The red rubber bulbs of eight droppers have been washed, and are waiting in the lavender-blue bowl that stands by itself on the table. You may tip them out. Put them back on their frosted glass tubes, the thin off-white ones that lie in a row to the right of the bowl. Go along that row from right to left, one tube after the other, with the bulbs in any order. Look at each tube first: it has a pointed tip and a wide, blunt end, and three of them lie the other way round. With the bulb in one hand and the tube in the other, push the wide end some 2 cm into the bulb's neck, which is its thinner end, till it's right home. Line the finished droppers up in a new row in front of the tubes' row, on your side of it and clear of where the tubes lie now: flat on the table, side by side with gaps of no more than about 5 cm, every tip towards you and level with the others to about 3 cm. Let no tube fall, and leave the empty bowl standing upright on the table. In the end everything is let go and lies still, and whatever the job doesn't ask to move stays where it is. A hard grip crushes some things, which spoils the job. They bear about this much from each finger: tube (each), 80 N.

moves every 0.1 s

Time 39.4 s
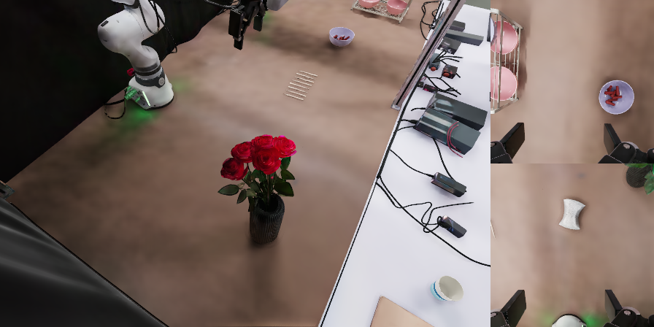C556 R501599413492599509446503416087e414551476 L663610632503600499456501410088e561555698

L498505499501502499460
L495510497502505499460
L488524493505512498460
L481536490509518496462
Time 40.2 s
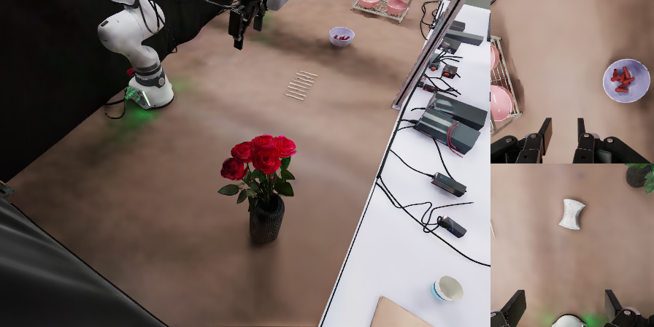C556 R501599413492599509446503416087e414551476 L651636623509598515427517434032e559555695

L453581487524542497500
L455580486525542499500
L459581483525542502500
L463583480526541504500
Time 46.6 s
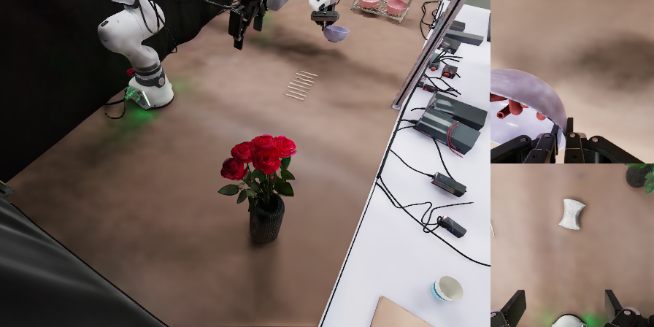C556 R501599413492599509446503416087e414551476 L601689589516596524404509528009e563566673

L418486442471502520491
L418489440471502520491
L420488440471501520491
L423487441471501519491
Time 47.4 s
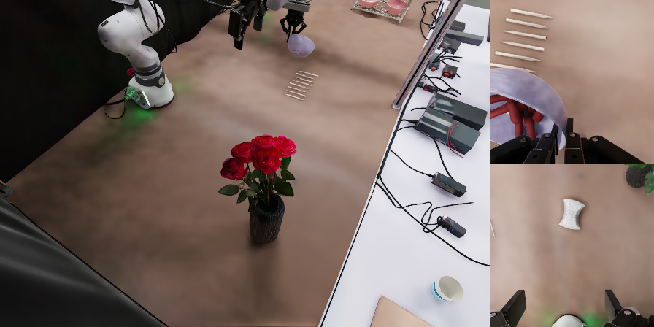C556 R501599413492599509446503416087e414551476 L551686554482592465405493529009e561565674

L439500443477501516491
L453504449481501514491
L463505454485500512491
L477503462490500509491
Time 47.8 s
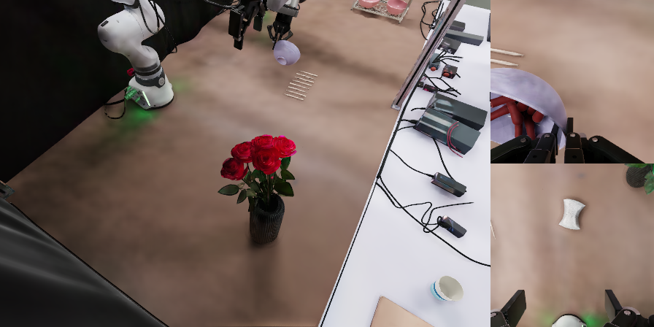C556 R501599413492599509446503416087e414551476 L535690544472582450406487532009e567572667

L487499467493500506491
L496493473495500504491
L502490477496499502491
L504488481497499502491
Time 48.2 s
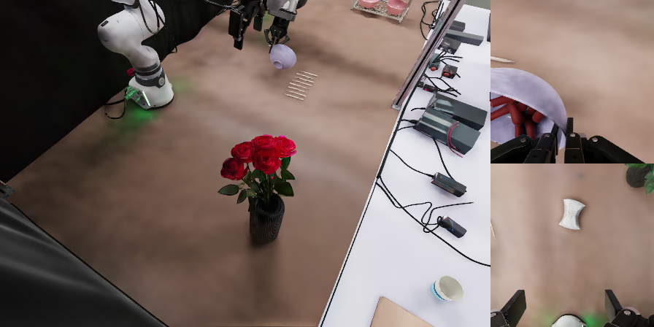C556 R501599413492599509446503416087e414551476 L531691541469580448407485533009e569577664

L505489483497499501491
L504490484497499501491
L504490484497499501491
L503492486
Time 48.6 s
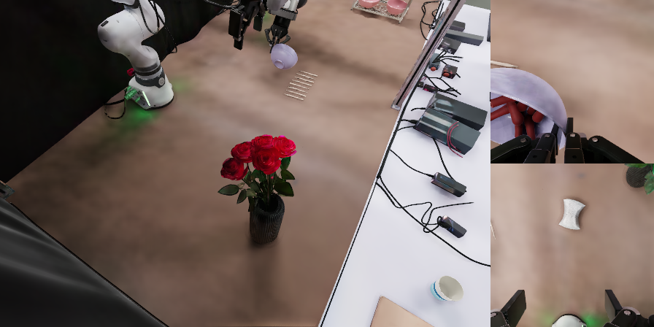C556 R501599413492599509446503416087e414551476 L532690539470579446406486532009e568577663

L501495490
L500499495
L499501498
hold
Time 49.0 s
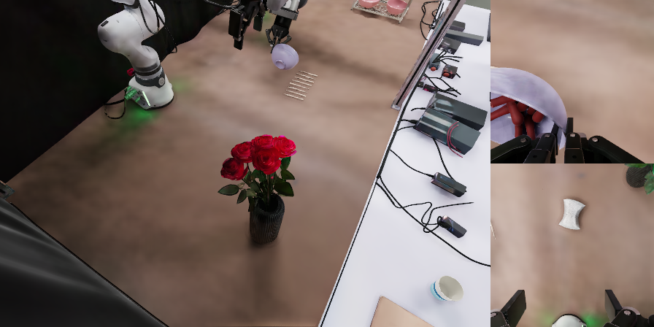C556 R501599413492599509446503416087e414551476 L533689537469578445406486532009e569577663

hold
hold
L499498501
L500498501
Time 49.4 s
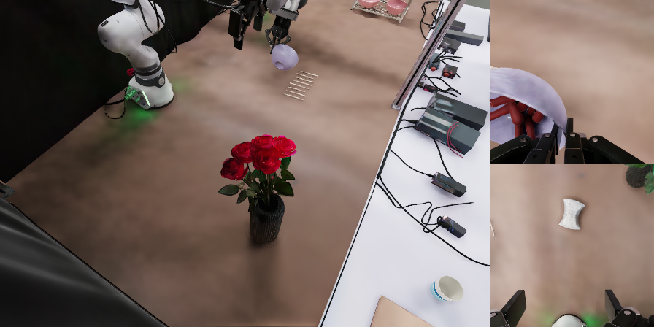C556 R501599413492599509446503416087e414551476 L532689537469578445406486532009e569578663

L501499502
L501499502
L501500502
L501500502
L501500502
L501500502
L501500502
L501499502
L501499502
L501499502
hold
L509497514491501505491
L517495527482501511491
L536495553474500516491
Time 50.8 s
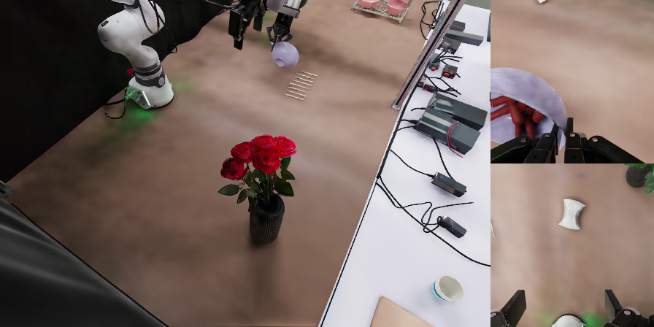C556 R501599413492599509446503416087e414551476 L535688541466573440407485534009e578581669

L551498573469499519491
L561496587468499520491e628619634
L563488592468499521491e601634667
L561480592469498520491e558640689
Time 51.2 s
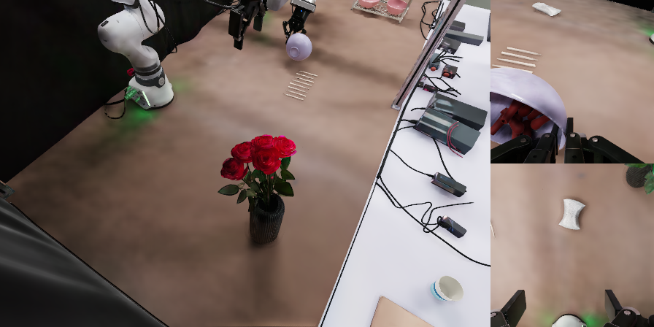C556 R501599413492599509446503416087e414551476 L557694569457554428410480538009e608604703

L558473592470499518491e508641702
L558471593471499516491e458636700
L561474595472498514491e417622683
L562479597473498513491e393603654
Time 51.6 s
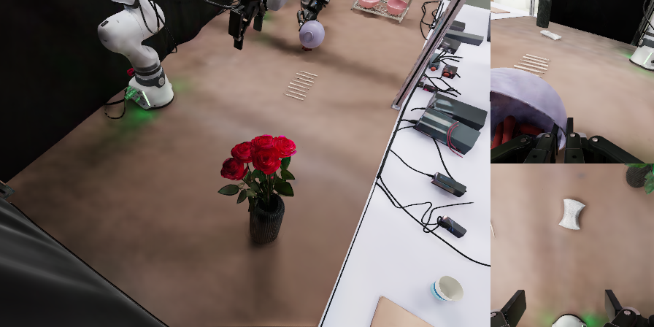C556 R501599413492599509446503416087e414551476 L577692597451533420413475543009e604633755

L562480598473498513491e384580621
L552481583477497511491e403552581
L544485564481497508491
L524491530489499505491
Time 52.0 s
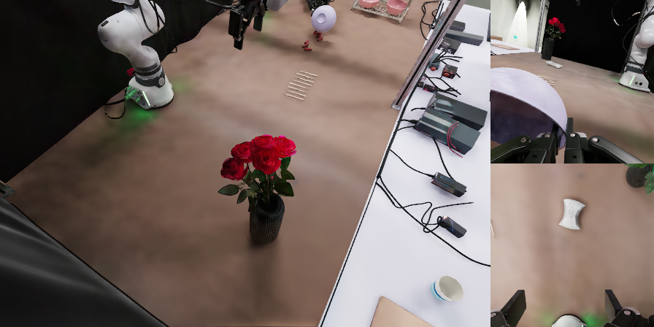C556 R501599413492599509446503416087e414551476 L596688628452510413414477545009e574647784

L507497504495501503491e507494497
L500498484501503501491e531478487
L499500478506503498491
L504504476517503492491
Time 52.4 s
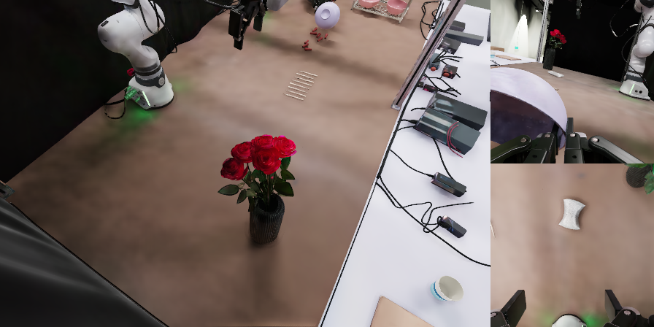C556 R501599413492599509446503416087e414551476 L600686627452506412413479545009e575645784

L508505476525503488491e555416470
L512507473538502483491e562380451
L512510469548502478491
L510517466557503472491
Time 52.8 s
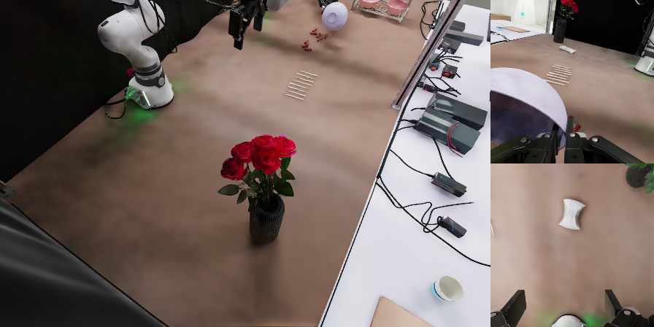C556 R501599413492599509446503416087e414551476 L607683618456535417410478539009e589622772

L511523466562503467491
L518528470565503463491
L532526473565502459491
L544519479559501460491
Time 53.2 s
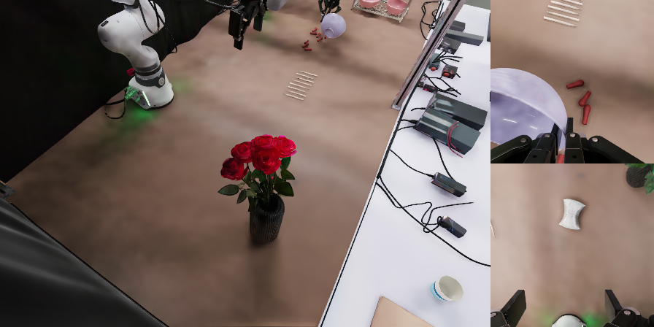C556 R501599413492599509446503416087e414551476 L605690608467584457408480533009e594579734

L548505484544499465491
L551498484537499468491
L546497490527498475491
L547506491531497477491
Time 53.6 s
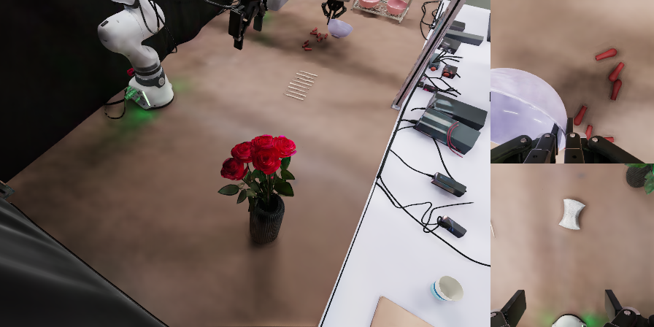C556 R501599413492599509446503416087e414551476 L614689603495600497405496531009e579563701

L538509492523497483491
L541513486530497479491
L541516483532498477491
L543520482535498475491
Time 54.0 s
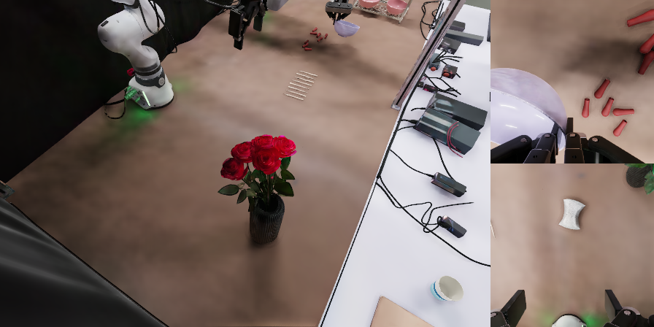C556 R501599413492599509446503416087e414551476 L622689604514595529405505532009e580569686

L538525479529498478491
L536529481524498481491
L531530486515498486491
L528527490508498490491
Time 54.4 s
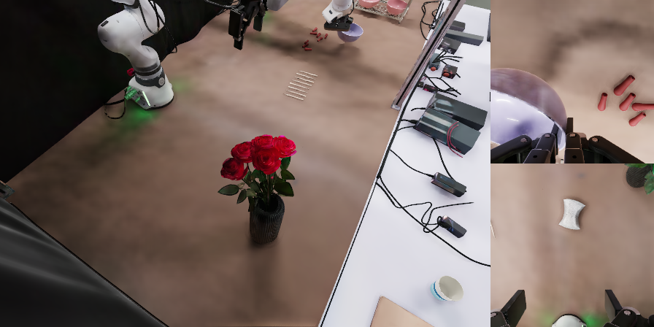C556 R501599413492599509446503416087e414551476 L626695601526582551406509534009e582582669

L524523493503498492491
L521518495501498492491
L518515495501499492491
L515515494500500492491
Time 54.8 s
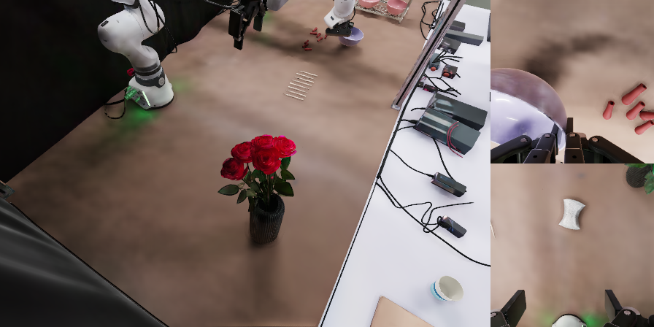C556 R501599413492599509446503416087e414551476 L629700601525581553406508532009e584587666

L514515493500500492491
L513516493500500492491
L513515492500501492491
L514514492500501492491
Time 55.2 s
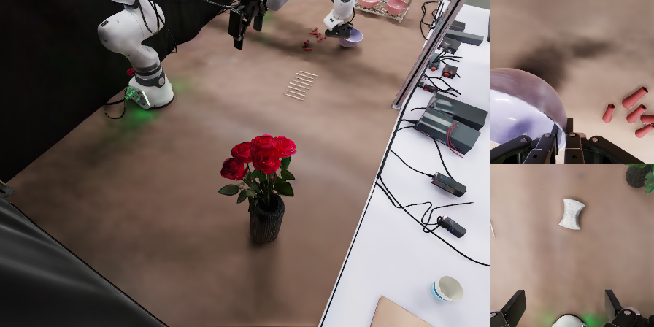C556 R501599413492599509446503416087e414551476 L629702601525581554406508532009e585588666

L514512491500501492491
L514510491499501492491
L514509491499500492491
L514509491499501492491
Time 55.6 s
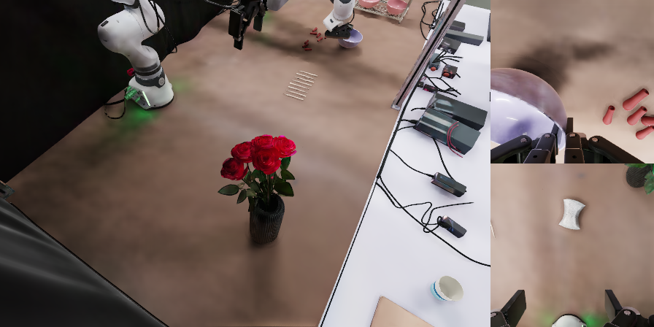C556 R501599413492599509446503416087e414551476 L629703601525580554406508532009e585589666

L514509491499501492491
L511509492500501493491
L506507494500500496491
L503503496
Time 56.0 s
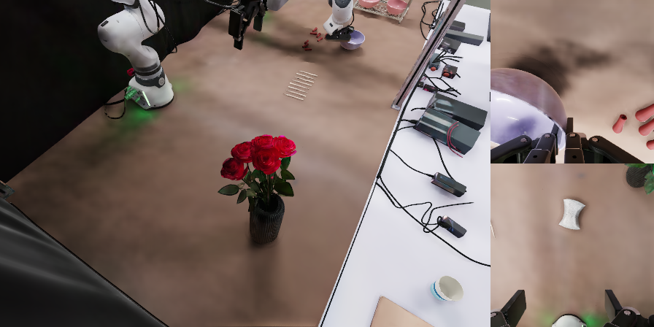C556 R501599413492599509446503416087e414551476 L632705599531579554407514533009e585591664

L502500499
L502499501
L501499502
L500499502
